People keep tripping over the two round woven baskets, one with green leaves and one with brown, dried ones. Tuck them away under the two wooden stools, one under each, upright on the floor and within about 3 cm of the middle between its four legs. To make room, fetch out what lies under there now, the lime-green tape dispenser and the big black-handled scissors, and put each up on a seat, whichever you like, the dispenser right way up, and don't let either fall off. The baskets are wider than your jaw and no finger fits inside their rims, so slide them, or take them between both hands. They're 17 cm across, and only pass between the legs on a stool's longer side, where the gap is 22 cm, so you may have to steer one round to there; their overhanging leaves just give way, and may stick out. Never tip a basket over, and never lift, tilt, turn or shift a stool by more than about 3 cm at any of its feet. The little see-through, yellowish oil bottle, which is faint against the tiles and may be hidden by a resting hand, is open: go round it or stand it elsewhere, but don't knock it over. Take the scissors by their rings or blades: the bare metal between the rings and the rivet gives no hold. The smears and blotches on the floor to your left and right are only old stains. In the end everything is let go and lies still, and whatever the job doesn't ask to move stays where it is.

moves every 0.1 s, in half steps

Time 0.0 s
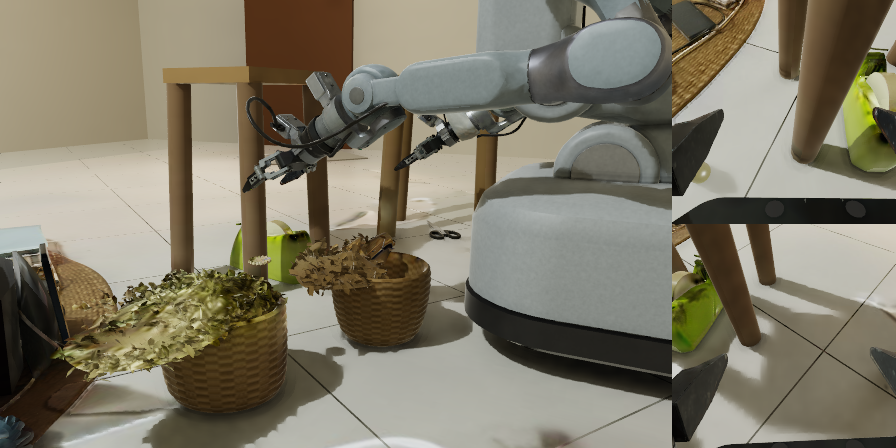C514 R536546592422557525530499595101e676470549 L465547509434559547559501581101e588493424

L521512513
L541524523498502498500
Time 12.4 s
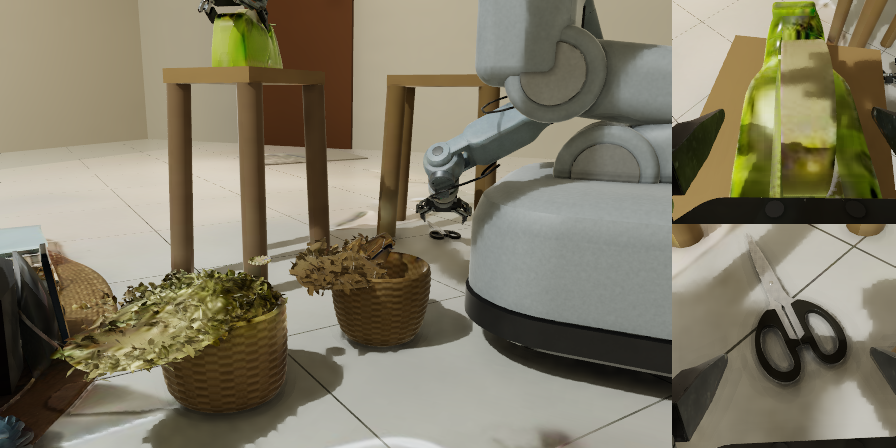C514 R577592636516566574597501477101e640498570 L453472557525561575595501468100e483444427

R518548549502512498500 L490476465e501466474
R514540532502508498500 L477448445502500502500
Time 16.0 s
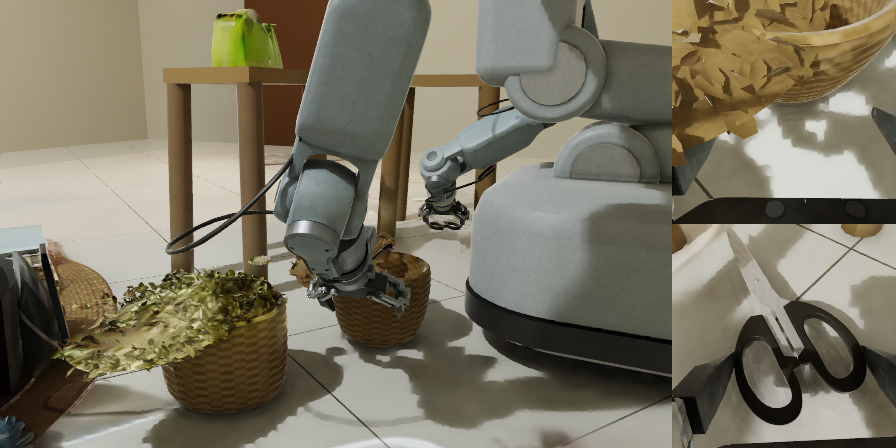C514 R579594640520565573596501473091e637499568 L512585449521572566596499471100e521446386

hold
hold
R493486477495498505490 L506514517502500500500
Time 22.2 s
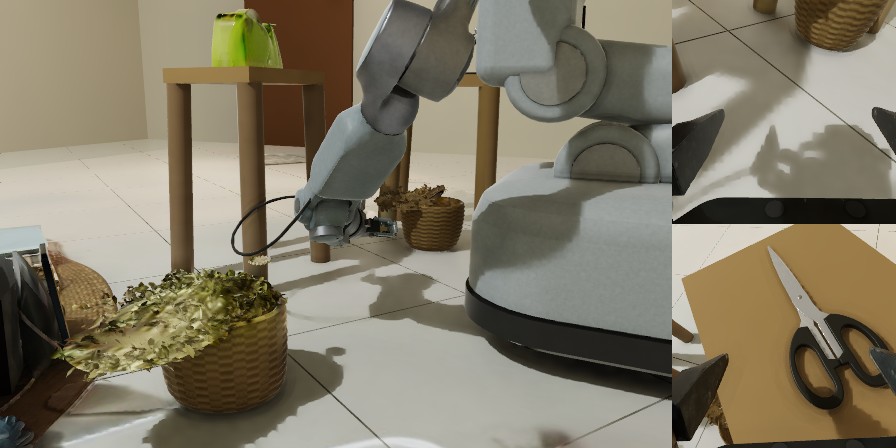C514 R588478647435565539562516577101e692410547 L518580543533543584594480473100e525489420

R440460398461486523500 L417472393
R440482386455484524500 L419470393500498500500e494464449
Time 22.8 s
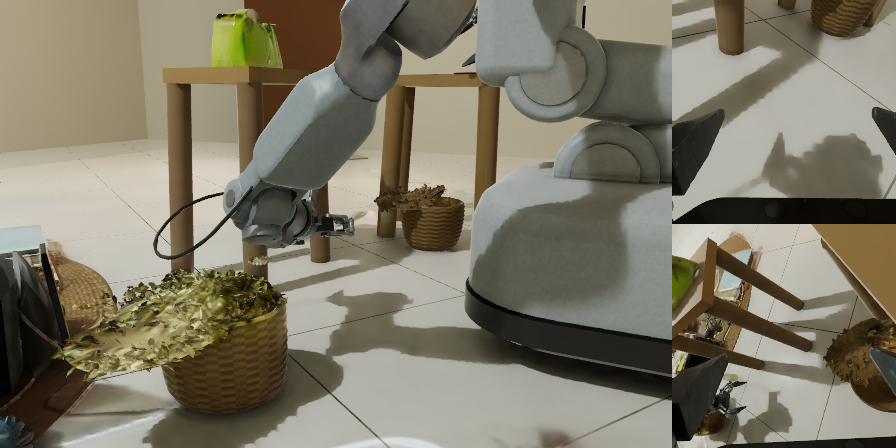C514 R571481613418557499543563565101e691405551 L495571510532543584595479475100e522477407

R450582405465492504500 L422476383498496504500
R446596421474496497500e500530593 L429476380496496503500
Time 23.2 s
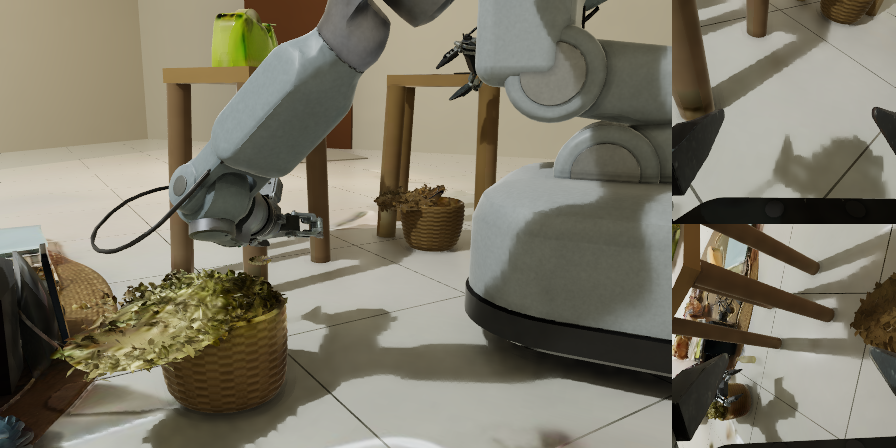C514 R561502599420559488545572554101e691412570 L481566486530546584595481476100e520470401

R455616454488506486500 L431476378493496507500
R467618460490512481500 L435476375491496507500
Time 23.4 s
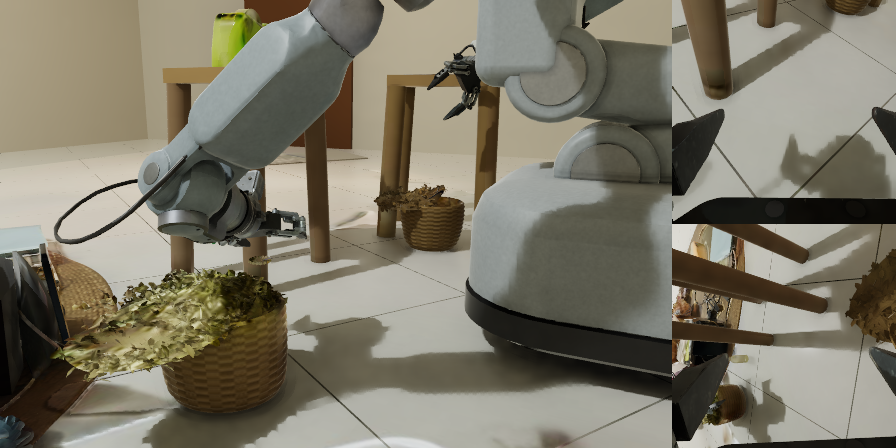C514 R557514595423563489551570550101e689419580 L475564474528549583596483478100e519466399

R476618465493516477500 L442478372489496509500
R490608466497520475500 L444476370487494510500
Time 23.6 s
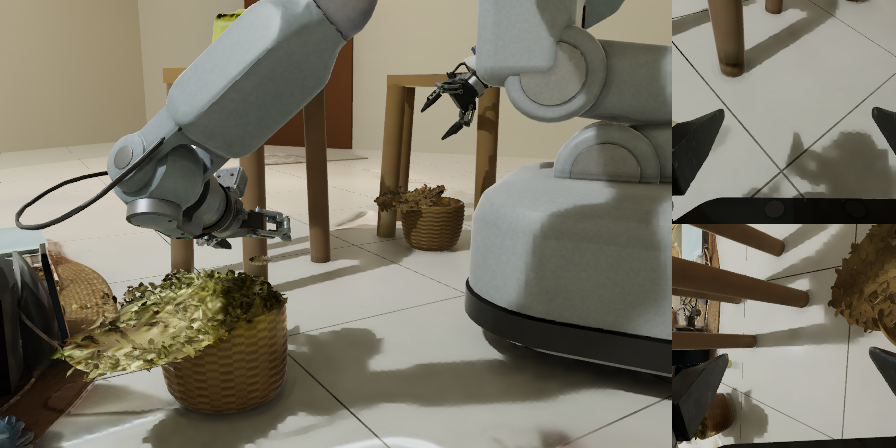C514 R556526593429570494561566545101e686426588 L469561461525553581597485479100e518463397

R502600472499524476500 L450478369485494508500
R509586473501524476500 L458482368485494508500
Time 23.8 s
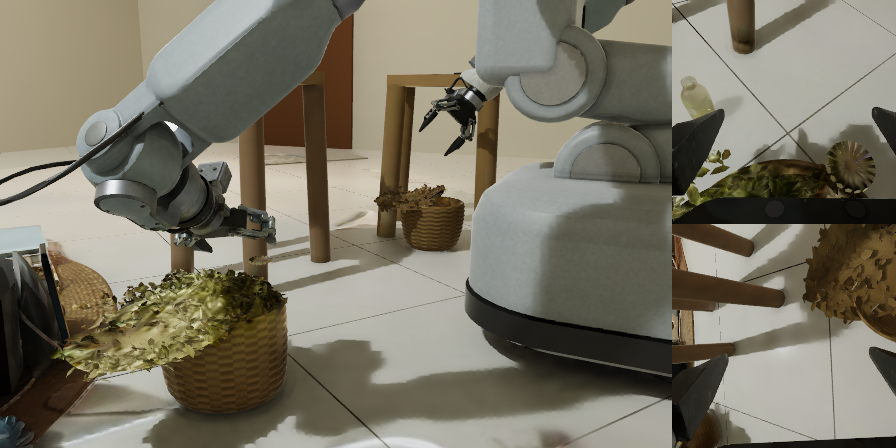C514 R557537591436577501571559539101e683434592 L465559448523558578597487482100e517459395

R513580477503524474500 L459486366482492512500
R514576482505524474500 L469498361478492511500
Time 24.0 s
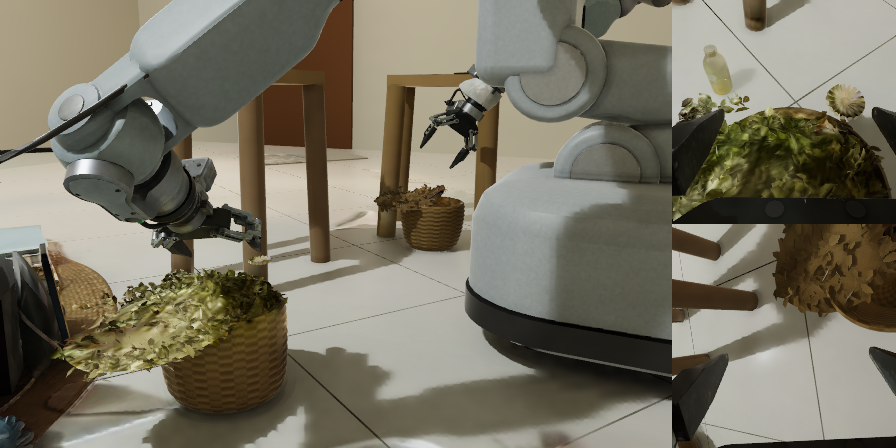C514 R560545589445583508580550533101e680442592 L461558434518564575598490485100e517456393

R512574483507524475500 L478508358476490511500
R512578485511524473500 L493532366476488513500
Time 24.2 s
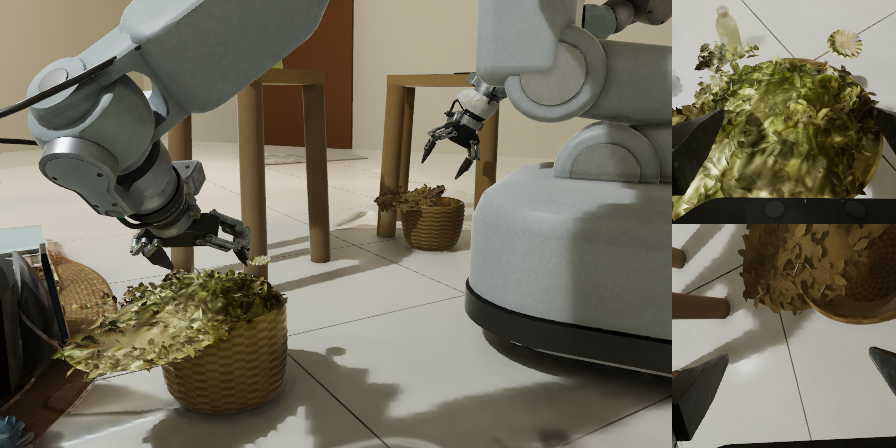C514 R562552589455588517587540527101e677453589 L459559421512570570599494489100e518453391

R508580487513524475500 L503550365474486517500
R505592491518524472500 L520568394476486515500
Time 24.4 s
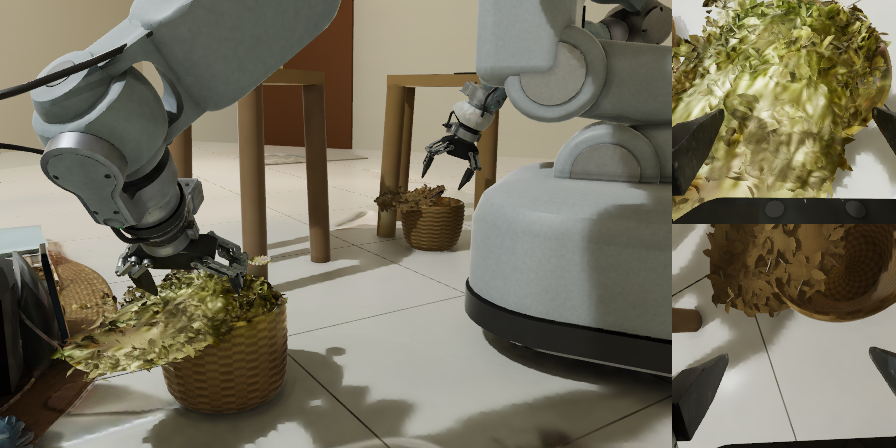C514 R564560588466590526593529521101e672466583 L458565408503577564600500495100e520451389

R509604495524524469500 L529576417478486515500
R504606501528522471500 L532578456482490516500
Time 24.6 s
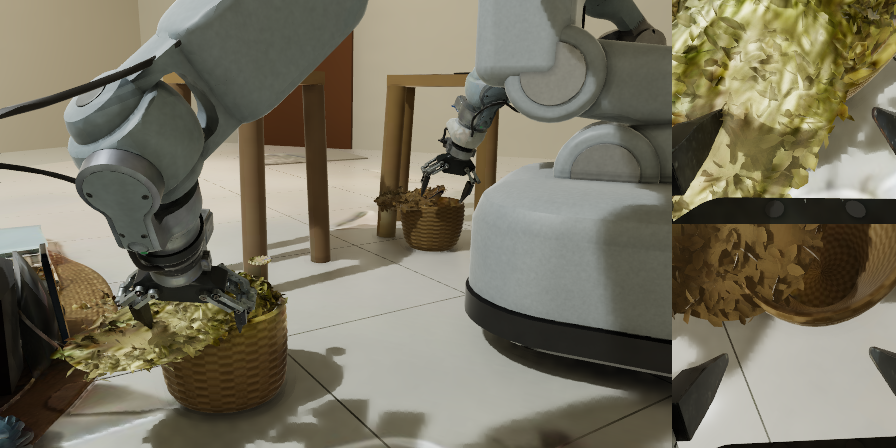C514 R565570589478590538597517515101e665479575 L460573400494582557600507500100e523451387

R507606505530520472500 L533574476486492514500
R507586509525514477500 L527562497492494513500e533518492
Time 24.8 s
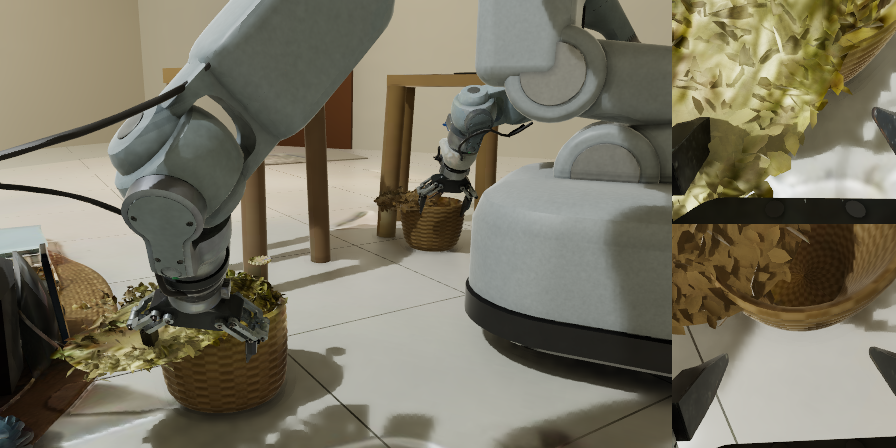C514 R565579590489587549599507510101e656488568 L463580398488584553599513502100e526451386

R505566507518508482500 L526556503495496511500e535522494
R503534506511504491500 L511528509499496508500
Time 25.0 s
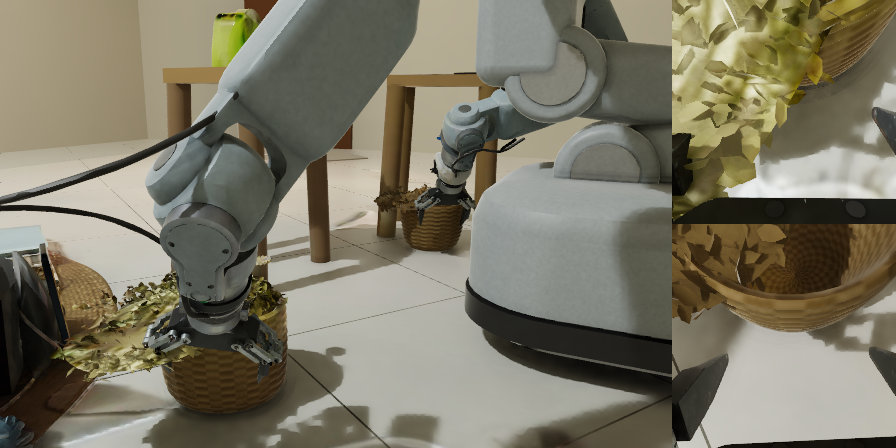C514 R566584591495584554600501507101e652492564 L465585399484584551599516504100e529453386

R500514500e492506485 L505506505
hold
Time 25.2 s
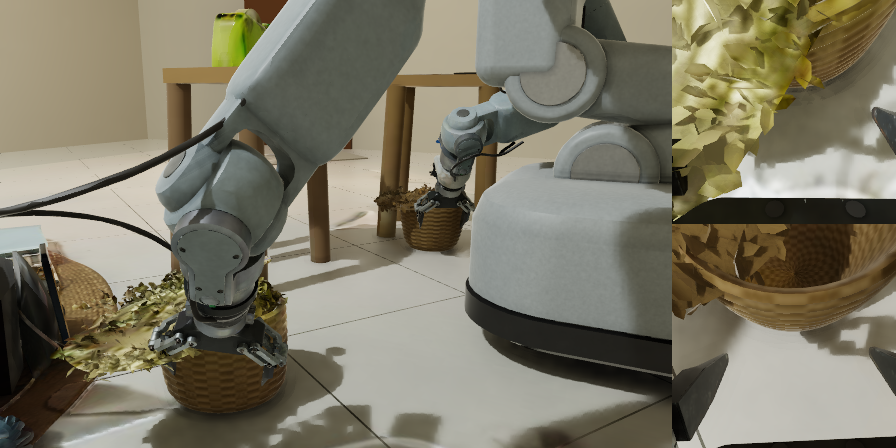C514 R566585591496584555600501507101e651493563 L465586399484584551599517504100e529453385

L496498498
hold
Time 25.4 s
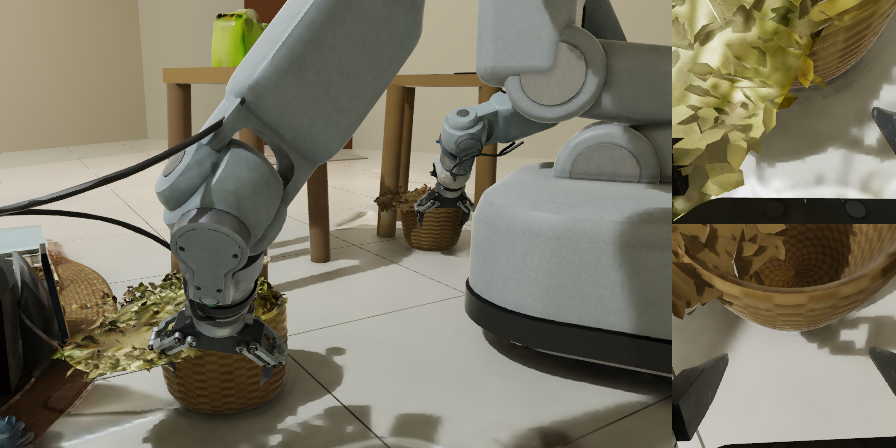C514 R566585591496584555600501507101e651493563 L465585399483584551598517504100e529453385

hold
hold
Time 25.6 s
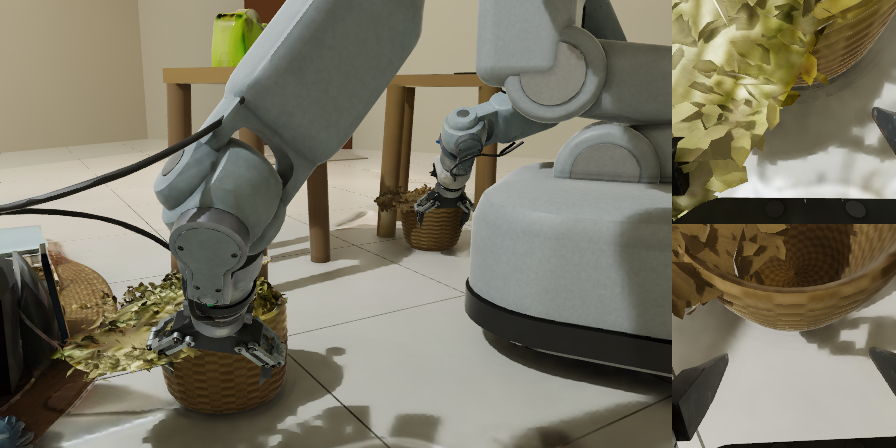C514 R566585591496584555600501507101e651493563 L465585399483584551598517504100e529453385

hold
R496512516498504500500 L500512518
R492524531498510500500 L500526534
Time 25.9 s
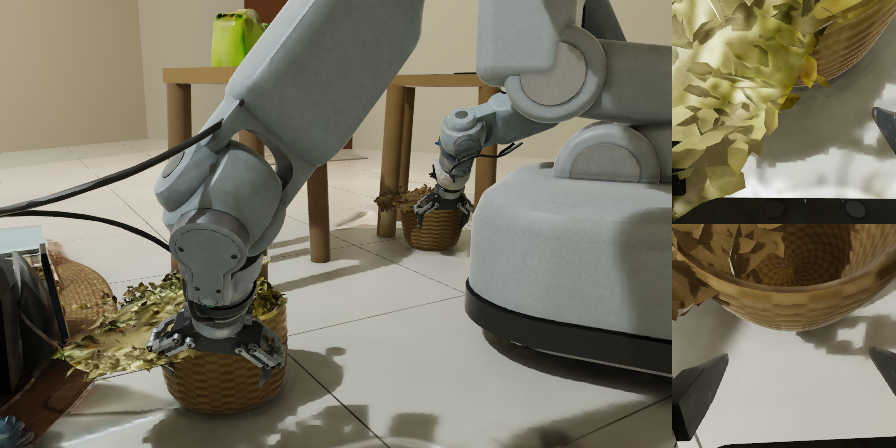C514 R566587592497584554600501505101e650494563 L465587400483584551598517504100e529454386

R490524545500512498500 L498530548500500498500
R491524543500512498500 L498526548
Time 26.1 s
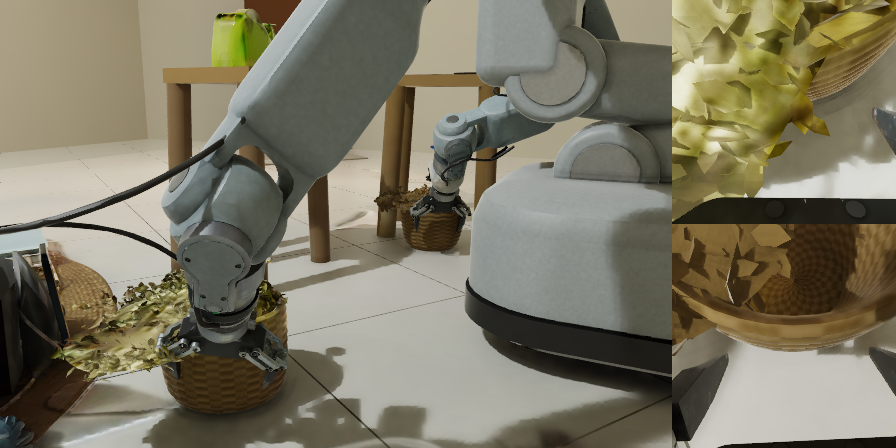C514 R565589596500584554600500501101e647495563 L465590405484585551599516504100e529456387

R494518544500508500500 L496514548
R498512544 L500508546
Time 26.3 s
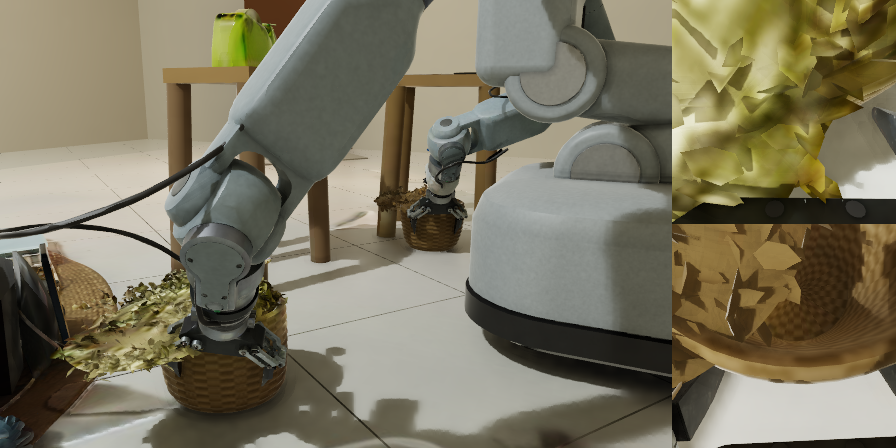C514 R564591600501584554600500499101e645496564 L464591410484585551599516504100e529457387

R503504539506502499500 L510504550506502499500
R502500533513504496500 L518500549510504497500e512516503
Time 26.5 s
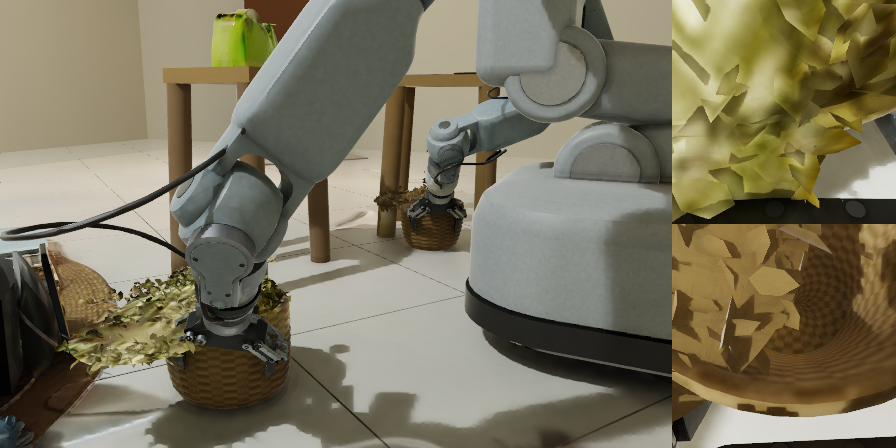C514 R565591604502583556600499498101e645496565 L465591414485584553599516504100e529457387

R504500529515506496500 L527502558513504496500e516520504
R504502533517508496500 L529500570517504496500
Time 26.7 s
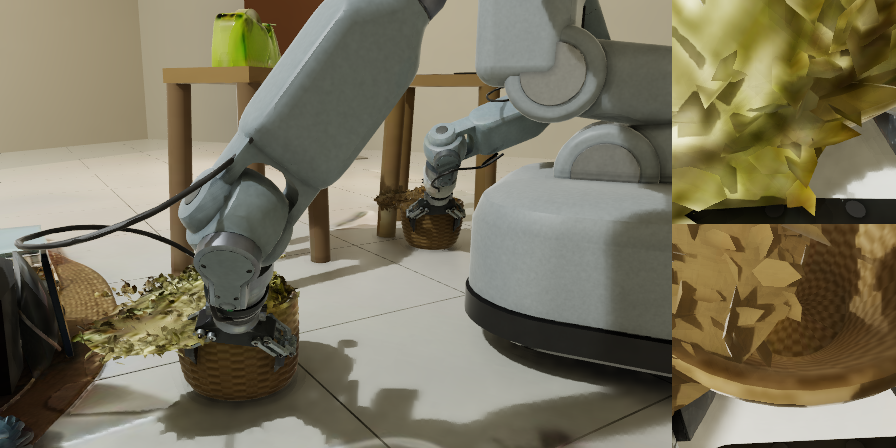C514 R565591607504579561600498495101e643497565 L468592420487581557599514503100e531459388

R510500550518510498500 L534498581517506496500
R513502560520510503500e487506494 L538500585517506496500
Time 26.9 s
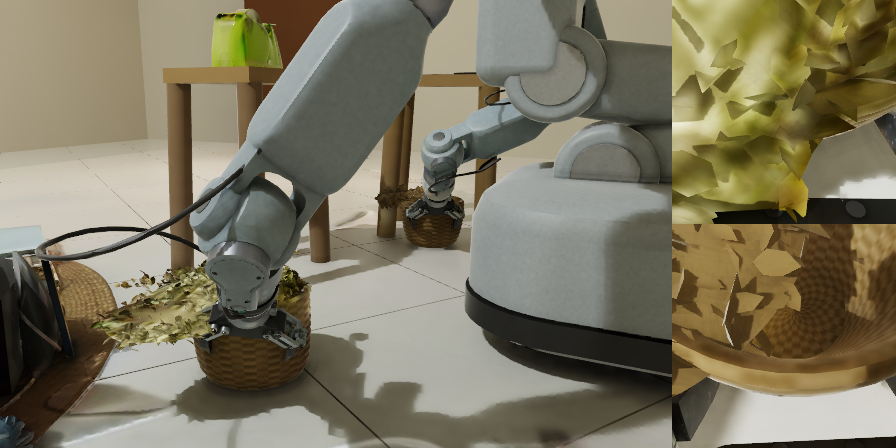C514 R566591613506575566600499492101e641498565 L471591428489578562599513502100e532461388

R516500577522510505500e492504499 L539500590517504494500
R520502581520512504500 L541500590517502494500
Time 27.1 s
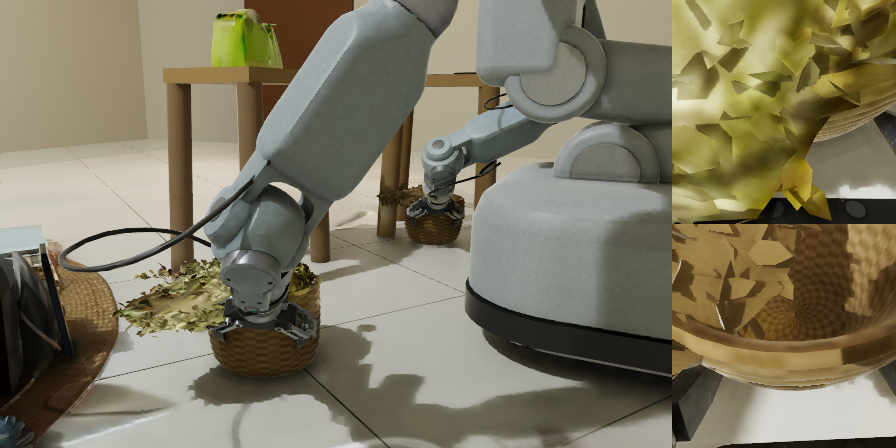C514 R567591620507570571599502488101e640499564 L474591437491574566599511501100e533462389

R519500587520512504500 L543500588515502494500
R516498593520514504500 L543500588515500494500e528526506
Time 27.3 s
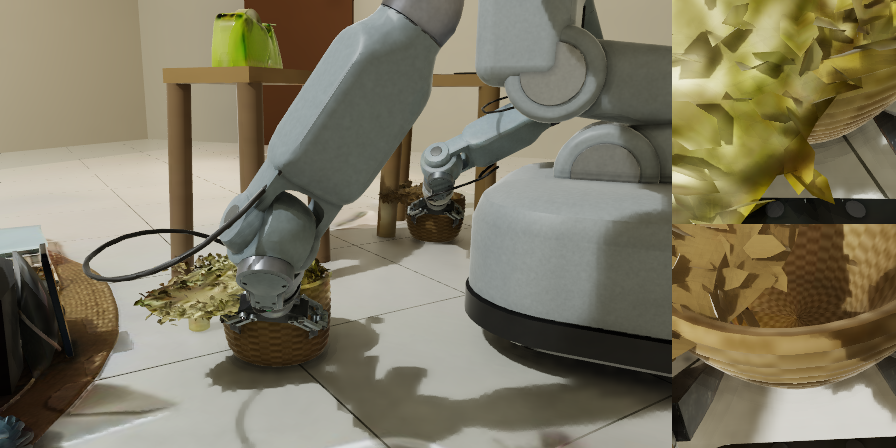C514 R569591628509565575599504484101e638499566 L478592445493571570600509502100e534464389

R519498591520514504500 L543500590513498494500e531526506
R519496591519512506500 L543498588513496494500
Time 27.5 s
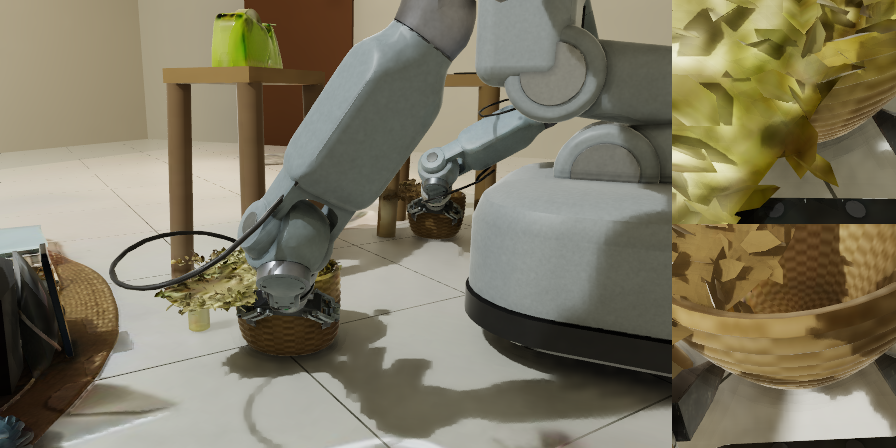C514 R571591637511560579598508480101e636500567 L483592454494568573600506503100e537467390

R520498581516510504500 L539496588513494496500
R517498573512510502500e476508501 L539498588511494495500
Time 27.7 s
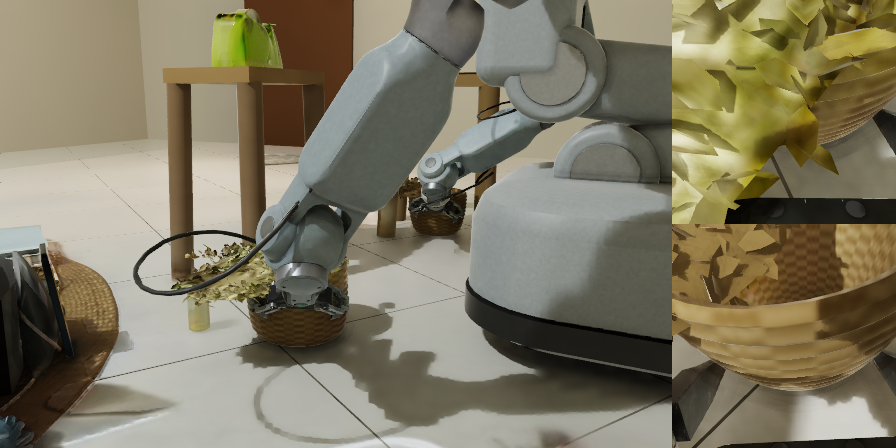C514 R573591645513556582597510477101e635500568 L486592463493565575600505506100e539468390

R509500554508508501500e476510495 L541498590511492493500
R507502537506508501500 L541498592511490493500
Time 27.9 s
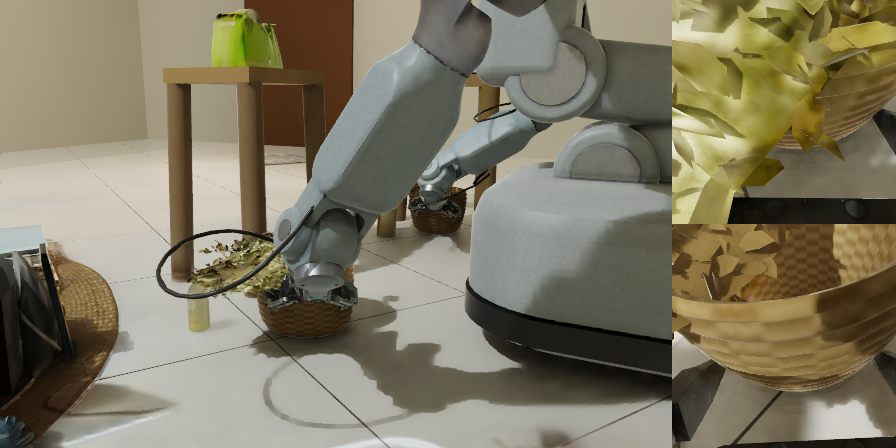C514 R573591650515554583596511475101e633501568 L489592471491563577600503509100e542470391

R504500519 L541498592511488493500
R501498508 L539498592511488493500e538532517
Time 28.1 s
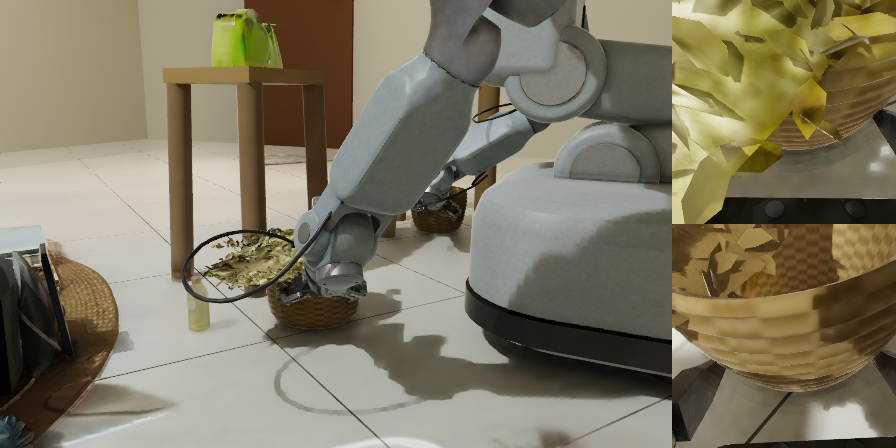C514 R574591651517553583596511474101e631501568 L493592480489560579599500514100e545473393

L535498591511486491500e540536521
L529496592511484493500
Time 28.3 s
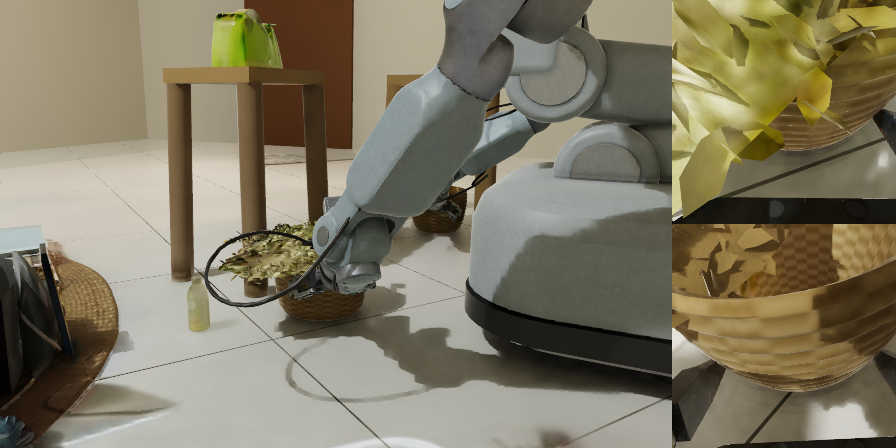C514 R574591651517553583596511474101e631501568 L497592490486558580598497519100e548477395

L519496591509482493500
L518496595509480493500
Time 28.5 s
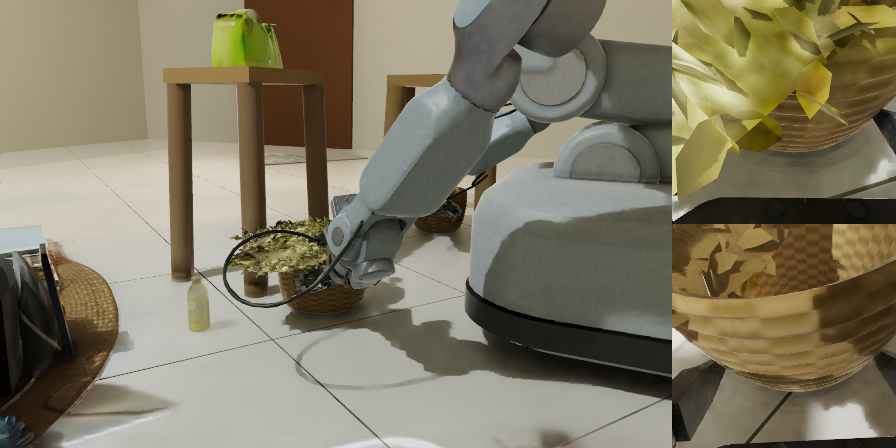C514 R574591651517553583596511474101e631501568 L498592499482556581596494526100e552480398

L514496597509478493500
L512496596509476491500
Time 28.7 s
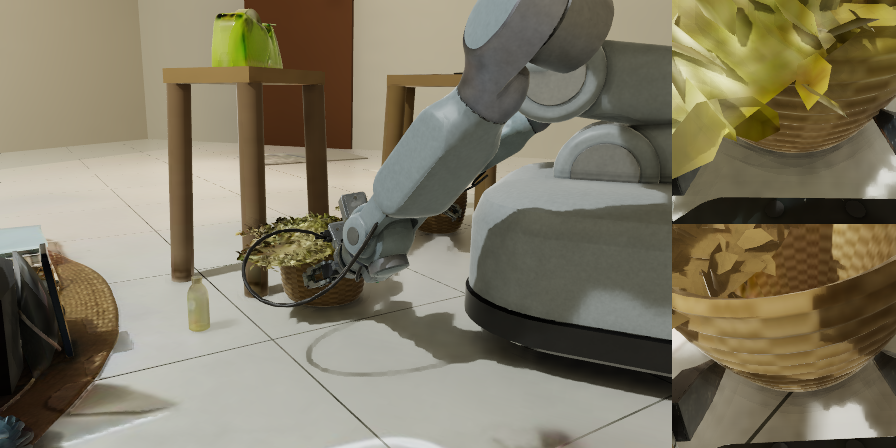C514 R574591651517553583596512474101e631501568 L499592508476554581594491534100e555484402

Re497502490 L498496595509472491500
Re497502490 L490496594507468493500
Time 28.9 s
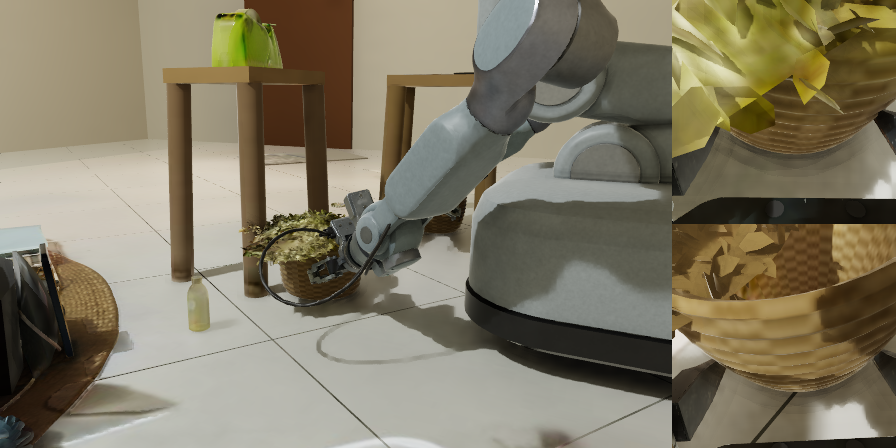C514 R574590652517553583596512473101e631501568 L498592517469553579589487544101e559489407

R501502496 L477496590507466493500
R501502496 L467494589507468493500
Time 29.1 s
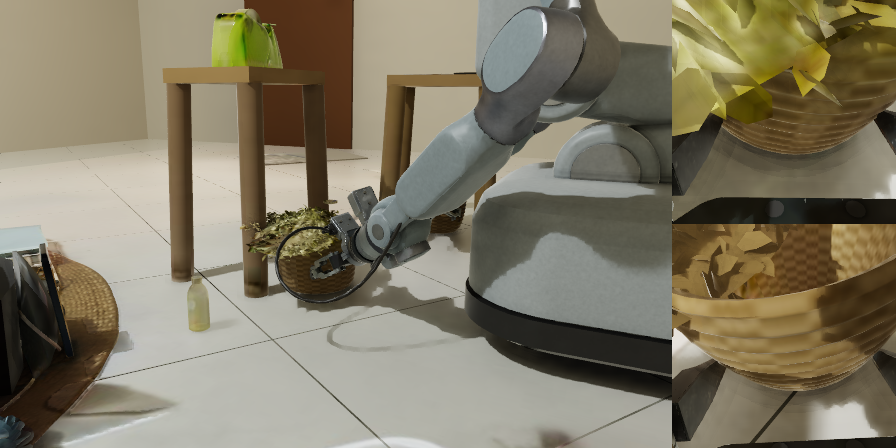C514 R574591652517553583596512473101e631502567 L496592527461552576583483554101e563493414

L451496581505466495500
L442498575505464495500e529542588
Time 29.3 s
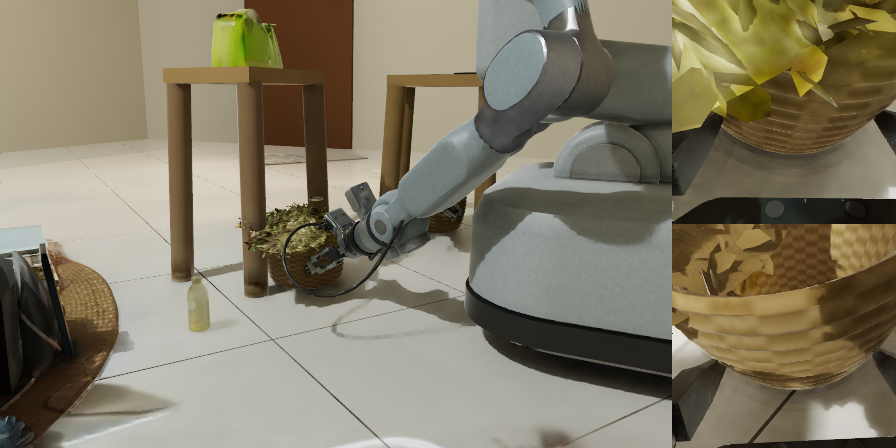C514 R574591651517553583596512473101e631502567 L491591535453552571575481563101e566498422

L437500569505464495500e519538591
L432502562504466497500
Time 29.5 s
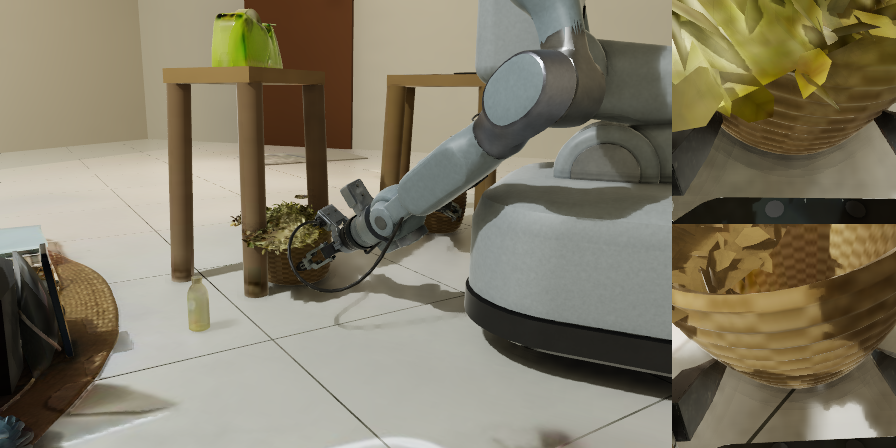C514 R574591651517553583596512473101e631502567 L485591542445551566566479572101e568501431

L426502555502468496500
L425502553502470496500
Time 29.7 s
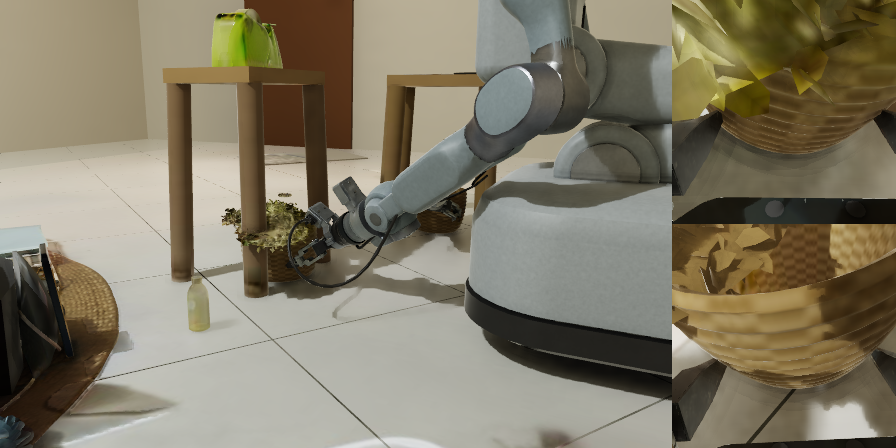C514 R574591651517553583596512473101e631502567 L478591548439552560557477579101e567504440

L430500546502474496500e459516571
L434502540502476498500e450512560
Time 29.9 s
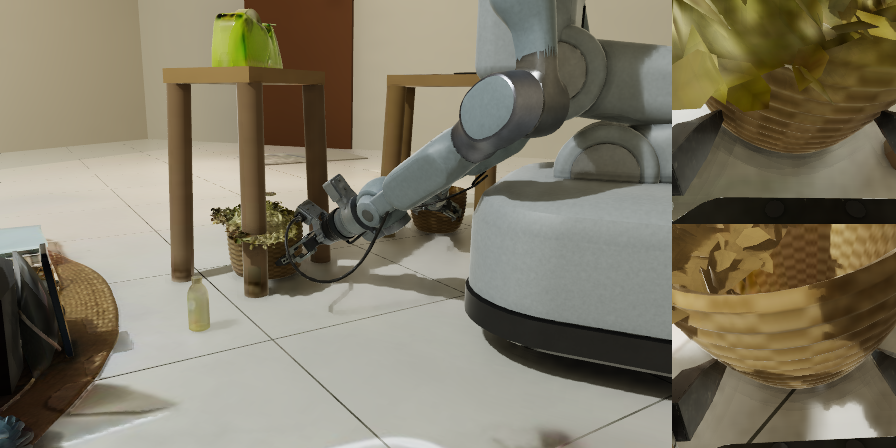C514 R574591651517553583596512473101e631502567 L470591553434552554549475584101e563506448

L452502530500484500500
L470502526500490498500
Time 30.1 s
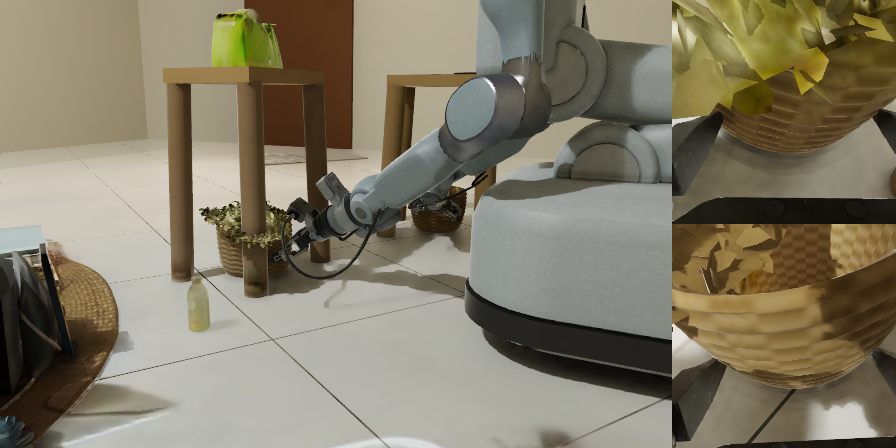C514 R574591651517553583596512473101e631502567 L466591556431551551545475586101e560506452

L485504508e476500511
L494504501e480500497
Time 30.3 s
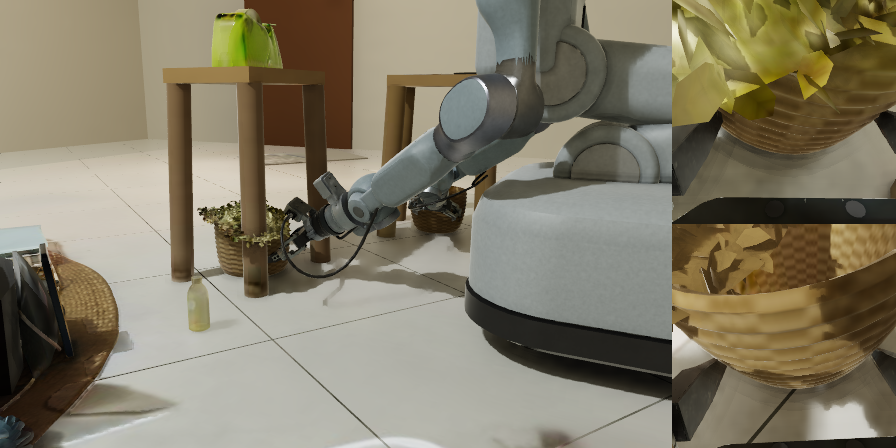C514 R574591651517553583596512473101e631502567 L465591557431552550543474587101e558507454

L498504498
hold
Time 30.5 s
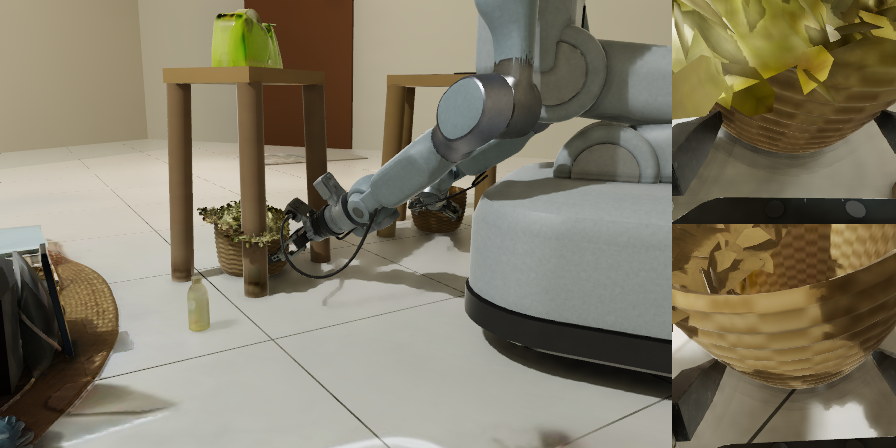C514 R574591651517553583596512473101e631502567 L465591557431552550543475586101e557507453

hold
hold
R497498479496496499500 L518498486498506500500
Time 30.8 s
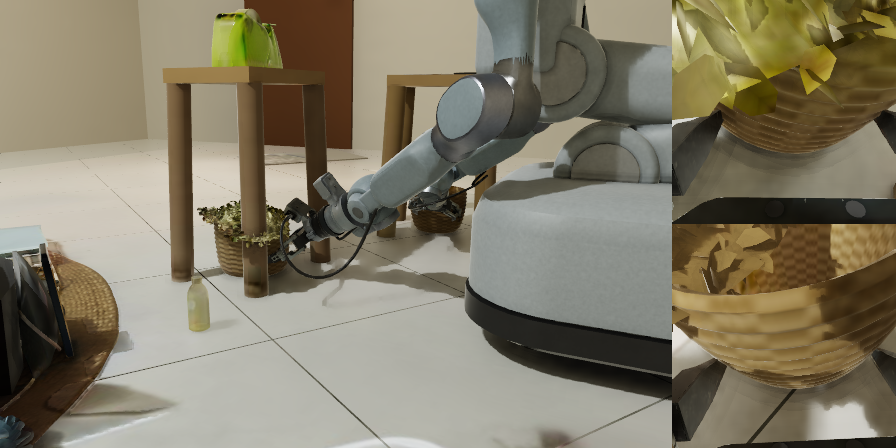C514 R574591651516554583596511474101e632501567 L465591557431552550544475586101e557506452

R493494459494492499500 L537494476498512502500
R486484434490490499500 L561484463498520502500
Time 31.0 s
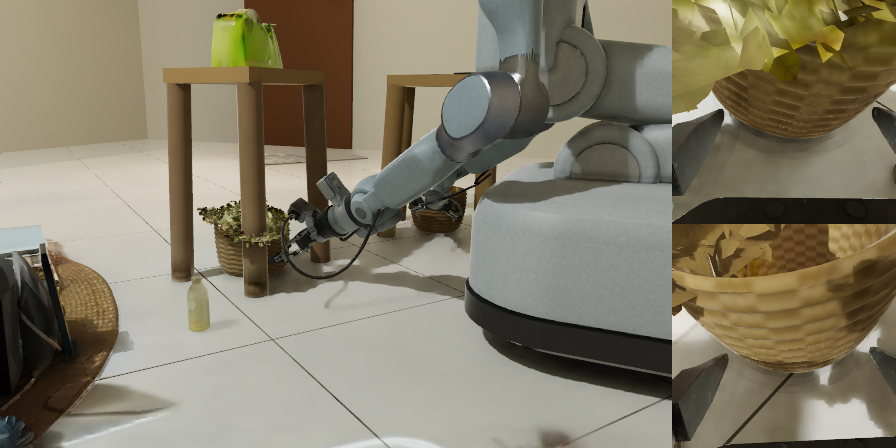C514 R573590646514556582597510476101e634501565 L469591553433552553548476584101e558506446

R482476419484490496500 L574472459500526502500e502476391
R477462412482488496500 L575458451499530504500e495466378
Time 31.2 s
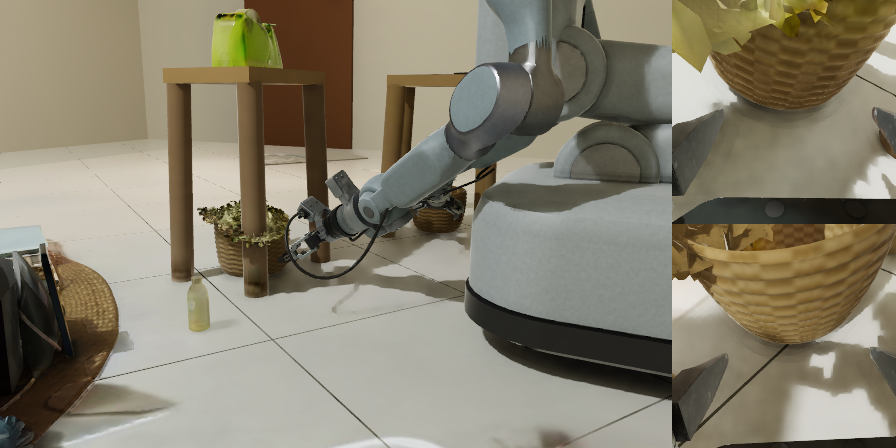C514 R572587637513560579598506479101e638500563 L476588548438552559556477580101e559503435

R477454412482486496500 L576450453498532504500
R480454423482488498500 L574442453498532504500
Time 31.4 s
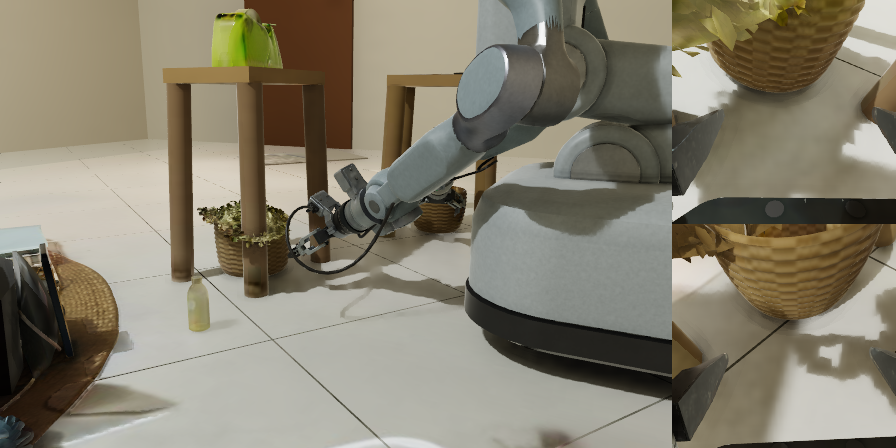C514 R570583629510565575599503484101e641498562 L484583542444552565565479573101e558498423

R482454435484490498500 L567436450499534504500
R486462454490492499500 L555440448499530504500
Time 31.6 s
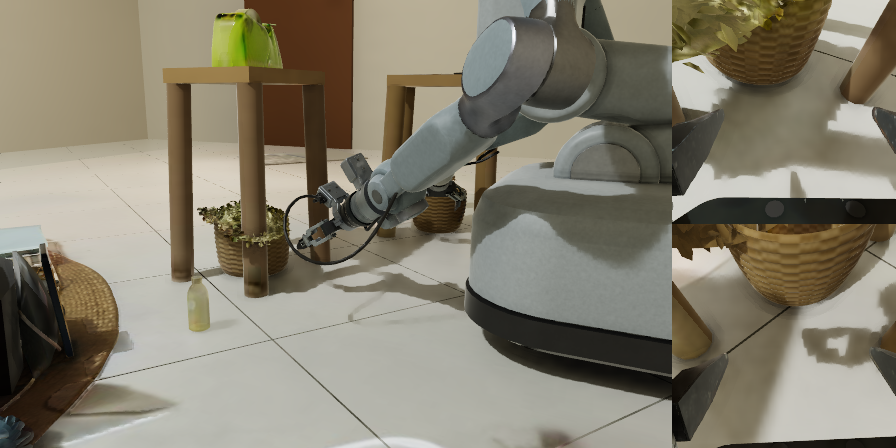C514 R568579623509569572599501487101e644497561 L489578536451552570574481565101e557492412

R488474464492494499500 L544446453499526504500
R496486481 L532456468500520502500
